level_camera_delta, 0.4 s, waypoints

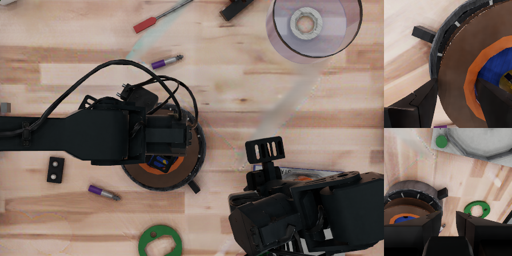R 99 676 -110, -32 94 -9, 16 -4 -99, 16. L -106 763 -11, 1 100 0, 88 0 -48, 35. Camera 856, 0 100 0, 100 0 0

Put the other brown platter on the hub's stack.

R500500499500500500499 L500501500500501500513
